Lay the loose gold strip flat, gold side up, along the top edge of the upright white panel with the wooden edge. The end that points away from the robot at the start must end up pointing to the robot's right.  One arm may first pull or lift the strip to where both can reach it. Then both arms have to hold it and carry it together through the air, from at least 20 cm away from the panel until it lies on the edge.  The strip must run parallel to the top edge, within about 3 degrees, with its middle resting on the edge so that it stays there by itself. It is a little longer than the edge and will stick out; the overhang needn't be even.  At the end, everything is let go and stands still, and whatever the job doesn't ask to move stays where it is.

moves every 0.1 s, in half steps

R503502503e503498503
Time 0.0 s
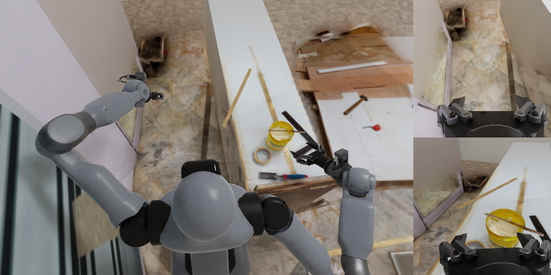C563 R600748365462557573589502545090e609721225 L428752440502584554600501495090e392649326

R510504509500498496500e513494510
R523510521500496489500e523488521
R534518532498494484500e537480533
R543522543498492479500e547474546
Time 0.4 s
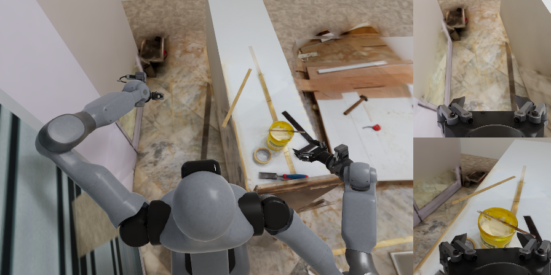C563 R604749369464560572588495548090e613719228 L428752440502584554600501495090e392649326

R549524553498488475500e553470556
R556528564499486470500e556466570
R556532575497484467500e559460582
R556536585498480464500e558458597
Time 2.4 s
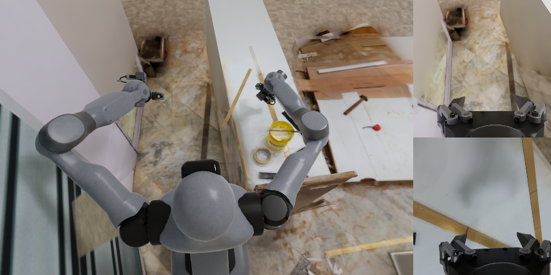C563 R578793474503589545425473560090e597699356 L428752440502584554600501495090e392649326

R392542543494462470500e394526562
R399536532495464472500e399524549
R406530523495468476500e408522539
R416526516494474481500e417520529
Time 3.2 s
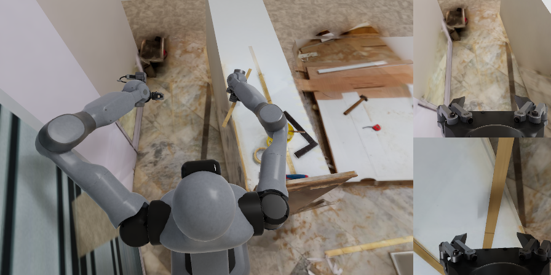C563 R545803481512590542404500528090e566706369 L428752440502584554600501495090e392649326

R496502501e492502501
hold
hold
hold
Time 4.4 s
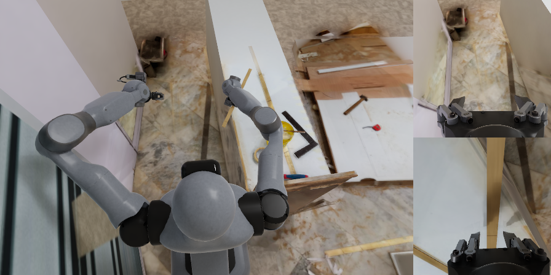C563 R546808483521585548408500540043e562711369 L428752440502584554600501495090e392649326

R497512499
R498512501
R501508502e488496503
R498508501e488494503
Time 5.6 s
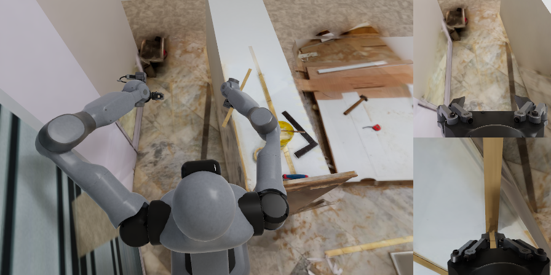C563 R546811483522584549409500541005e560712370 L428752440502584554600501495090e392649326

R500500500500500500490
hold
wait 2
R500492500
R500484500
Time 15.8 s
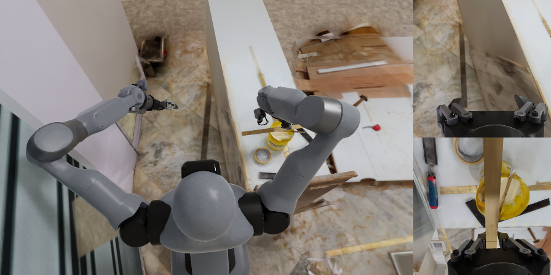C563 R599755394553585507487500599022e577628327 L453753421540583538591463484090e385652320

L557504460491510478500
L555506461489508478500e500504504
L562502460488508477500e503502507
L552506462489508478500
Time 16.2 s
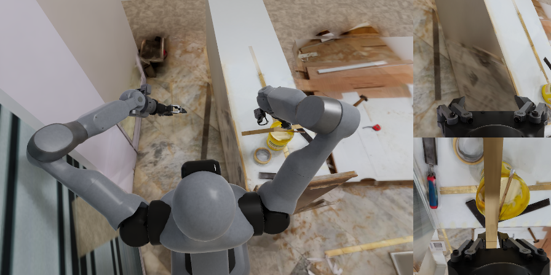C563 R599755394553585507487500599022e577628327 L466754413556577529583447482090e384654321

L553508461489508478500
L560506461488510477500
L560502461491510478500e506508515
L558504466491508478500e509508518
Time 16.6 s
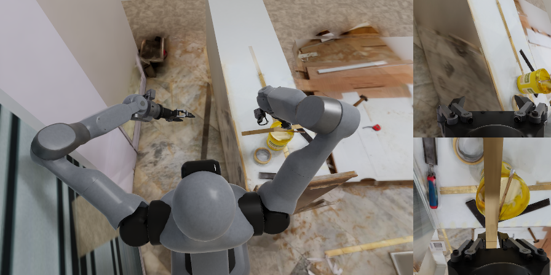C563 R599755394553585507487500599022e577628327 L478754406570568520571432481090e383658323

L559506463489508478500
L556508467489508478500
L560502467489508478500
L565504468488510477500
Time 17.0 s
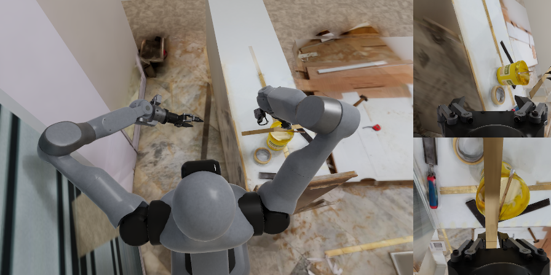C563 R599755394553585507487500599022e577628327 L488755400580559512560422483090e384662327

L562502471491510478500
L560506472489508478460e523520536
L564502472488508477460e529520540
L559508474490508480465
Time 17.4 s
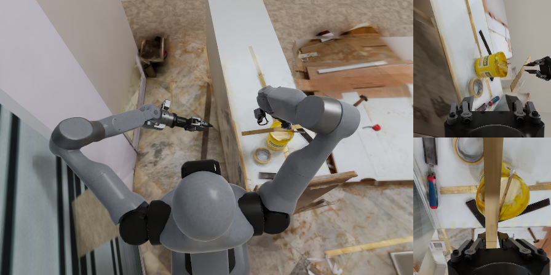C563 R599755394553585507487500599022e577628327 L503755393590543501543411486054e389668335

L558506479491508478485
L567500479490508476495
L563504481489508478500
L564502483489508478500
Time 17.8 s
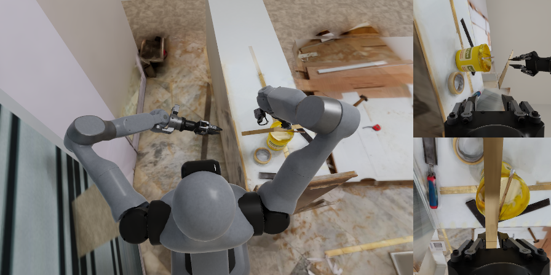C563 R599755394553585507487500599022e577628327 L514755389595529494529405490045e393675342

L568502486490508476500
L566504487491508478500
L563504492492508480500e551550540
L559502498492508480500e554546537
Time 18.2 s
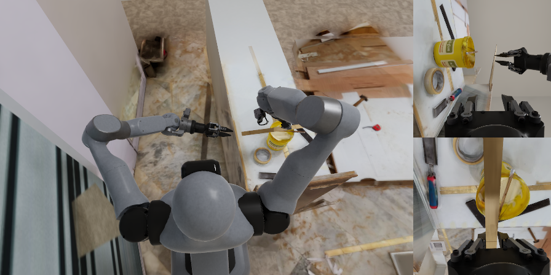C563 R599755394553585507487500599022e577628327 L530754386598511486510401496045e402687350

L551504499491508484500
L540504499493506488500
L533500502496502491500
L527502502
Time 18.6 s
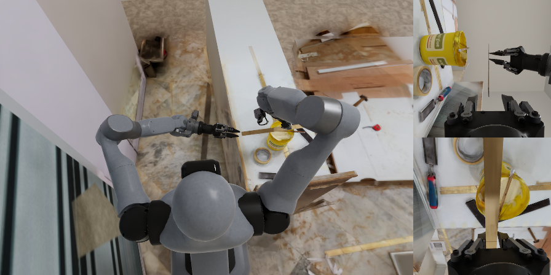C563 R599755394553585507487500599022e577628327 L538755385598502482502400500045e409694355

L523500504
L519498503501500497500
L516500502
L516500502499502498500
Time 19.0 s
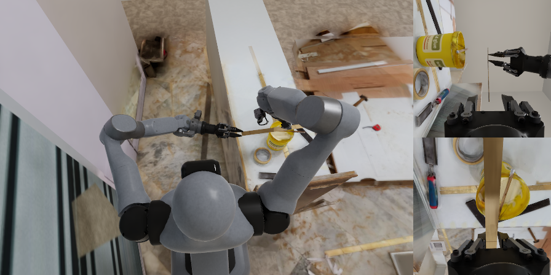C563 R599755394553585507487500599022e577628327 L541755385598501482501400500045e412695356

L516498502
L516498502499500496500
L509498501e500514500
hold
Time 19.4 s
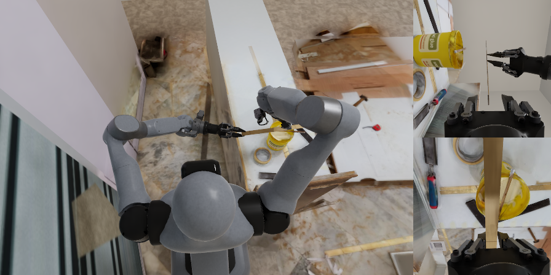C563 R599755394553585507487500599022e577628327 L544755386598499481499400501045e414697357

hold
hold
hold
hold
L500504500501500502481
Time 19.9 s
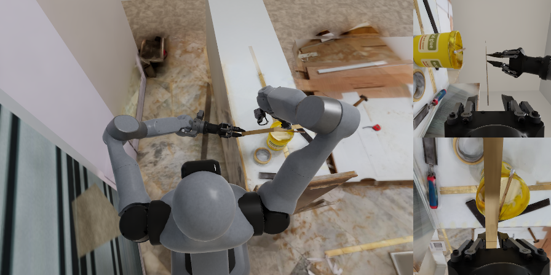C563 R599755394553585507487500599022e577628327 L544755386598499481499400501042e413697357

L500506500501500502481
L500504500500500500461
L500502500500500500471
L500500500500500500484
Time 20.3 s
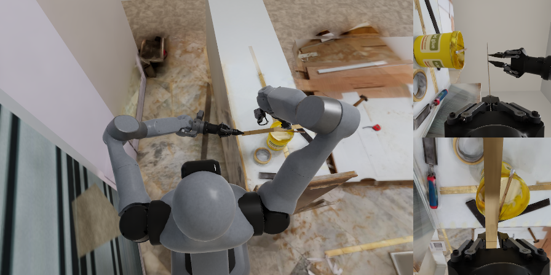C563 R599755394553585507487500599022e577627327 L543756386598500482500400501002e413697356

hold
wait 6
R501502482499500503490 L503500480
R502502462499500507490 L504502462
R505504442497500510490 L506506439
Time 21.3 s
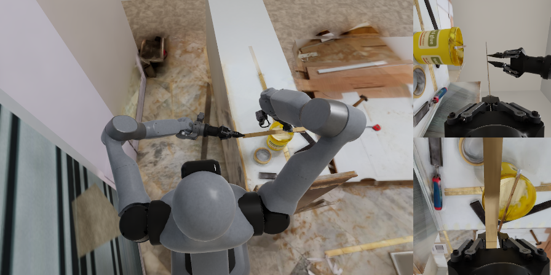C563 R600755389550586506488500599022e579626323 L544755381598500482499400500002e412697356

R505504431498498512490e515476440 L506506429
R502504436498498512490e506478446 L504506434
R504504436497500510490 L505504433e476510488
R505506431498500512490 L506506429e473514487
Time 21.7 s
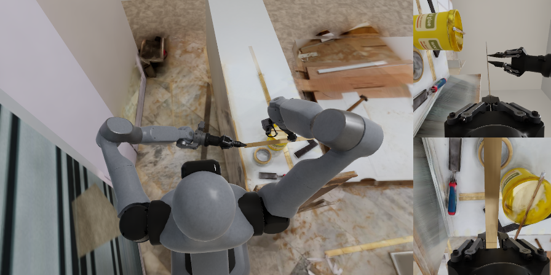C563 R601756375543590505487500599022e583623312 L545756368598500482500400500002e407697354

R502506436498500512490 L506506435
R503504438498500512490 L504506434
R504506434498498512490 L504508429
R502508436498500512490 L504508434
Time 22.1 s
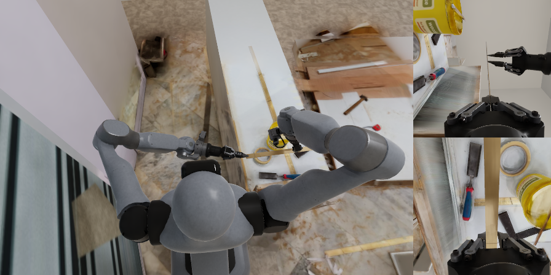C563 R602757364537593504487500599022e588622300 L546757356598500482500400500002e404698353

R504508436498500512490 L505508433e485522491
R505508433498500512490e508496430 L506510429e485524491
R503508438497500510490 L504508436
R503508438500500511490 L504508436
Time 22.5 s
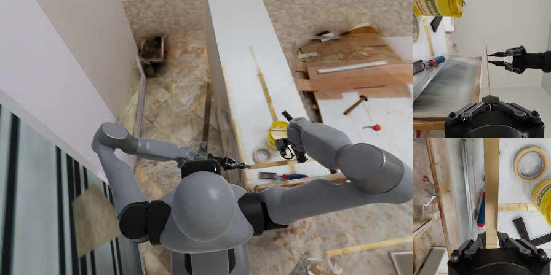C563 R603758350529596503487501599022e591622286 L548759342598500482500400500002e402702351

R503508438500498511490 L505510433
R503508438498500512490 L504510436
R501506465499500507490 L502506462
R500506474500500504490 L501506471
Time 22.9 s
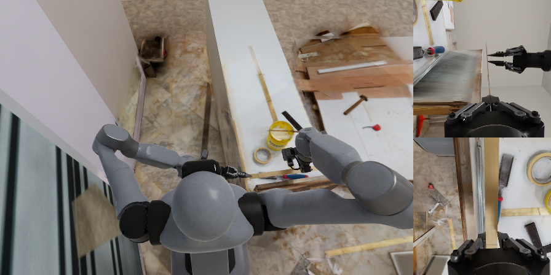C563 R604760340523597503487500599022e591622275 L549760333598500482500400500002e402704351

R500506472500500504490 L501508470
R501504470500500504490 L502508467
R501504476500500504490 L502506473e514498507
R501504482 L502506478e516494509
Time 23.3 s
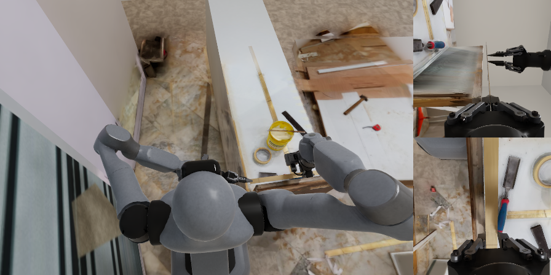C563 R604761335520598502487500599022e590622271 L549761327598499482499400500002e403705351

R500502485499500503490 L500506483
R500502489 L501504487
R501502491501498502490 L501504487
R500502489 L501504487
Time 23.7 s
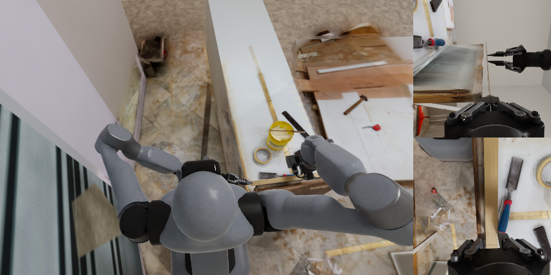C563 R605761333519598502487500599022e590622269 L549761325598500482500400500002e404705352

R500502489499500503490 L501504487
R500502489 L502504488e514496507
R500500494 L501504491e511494506
L499504496
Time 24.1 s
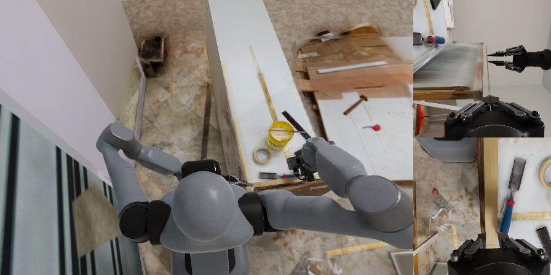C563 R605762331518598502487501599022e589622267 L549762323598499482500400500002e406705353

hold
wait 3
R503504497 L503506492
R506508493 L506508489
R506508493500498500490 L506508489
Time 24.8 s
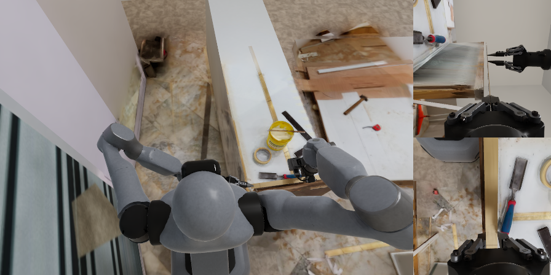C563 R605762330518598502487501599022e589623267 L550762322598500482500400500002e406706353

R505508496 L505510491500498500499
R503510497 L503510492
R502512495 L503510492e513502506
R501508497 L502506495e514498507
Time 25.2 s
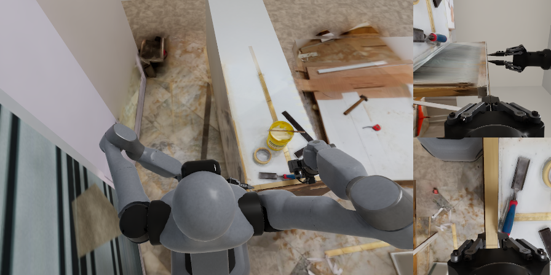C563 R606764329518598502486501599022e590623268 L551764321598499483500400500002e408707354

R502506499 L501506497
R501508502 L502508499
R501506502 L502506499
hold
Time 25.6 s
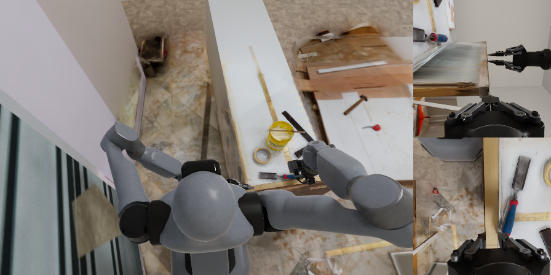C563 R606765329518598502486501599022e591623268 L551765321598499483499400500002e409707354

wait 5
R500502500501498502516 L500502500500500500519
R500502500501498502516 L500502500500500500519
R500502500500500500513 L500502500500500500514
hold
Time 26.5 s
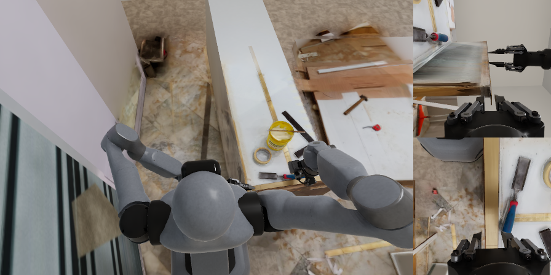C563 R606765329517598502485500599036e591623268 L551765321598500483500400500019e409708354

hold
hold
hold
R500490500500500500509 L488498503500500500511
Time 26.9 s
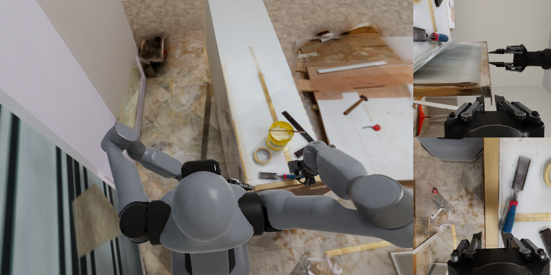C563 R606765329518598502485500599036e591623268 L551765321598500483500400500019e409708354

R500480500500500500509 L478498504500500500511
R501472502502500499521 L470500506500498500537
R503470503502500499517 L470500506500500500532
R503474503500500500511 L472498505500500500520
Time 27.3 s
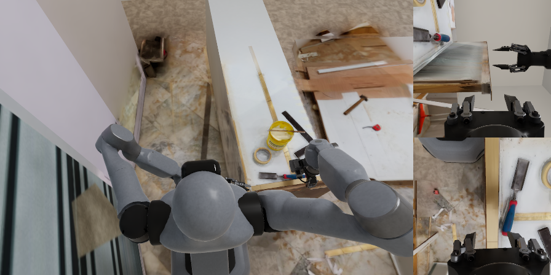C563 R606760329517599502485501599059e587622264 L545766322598500483500400500057e405705352

R503478503 L479498506500498500505
R503482503 L482498503e498482501
R503486503 L486498502e501482504
R501488504 L487500501
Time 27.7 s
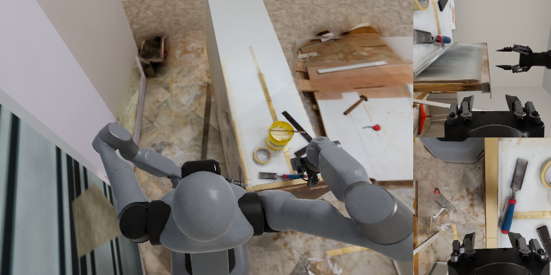C563 R606757329517599502485501599060e585622262 L542765322599500483500400500059e403703352

R501488504 L489500500
R503488501 L490498502
R503488501 L490498502
R503490501 L490498502
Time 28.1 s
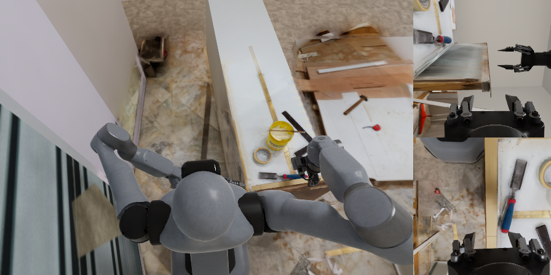C563 R606755329517599502485501599060e584621261 L540766323599500483500400501059e402702351

R501494504 L494498502
R501496502
hold
hold
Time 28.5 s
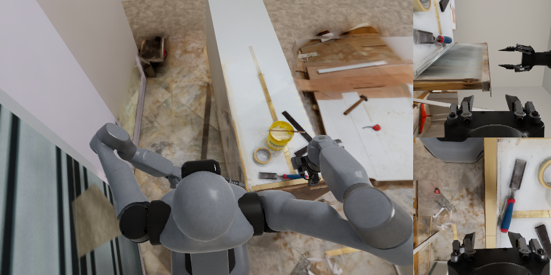C563 R606755329517599502485501599060e584621261 L540766323599500483500400501059e402702351

hold
hold
hold
hold
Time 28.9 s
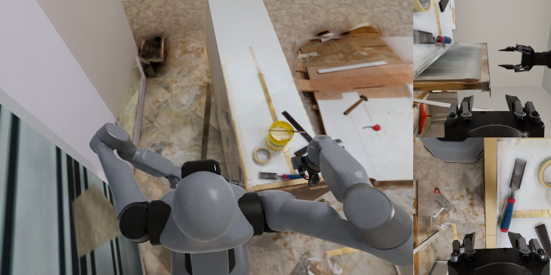C563 R606755329517598502485501599060e583621261 L539765323599500483500400500059e402701351

hold
hold
hold
hold
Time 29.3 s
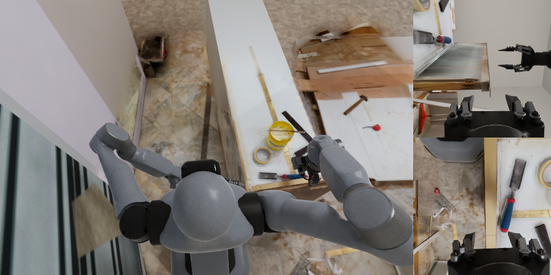C563 R606755329517598502485501599060e583621261 L539765323599500483500400500059e402701351

hold
hold
hold
hold
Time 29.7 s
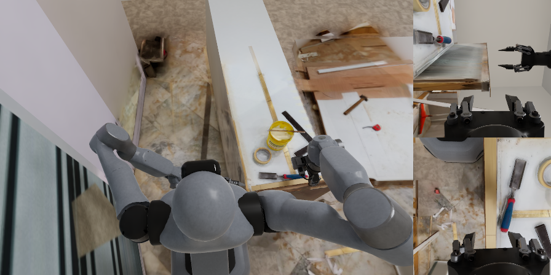C563 R606755329517598502485501599060e583621261 L539765323599500483500400500059e402701351

done
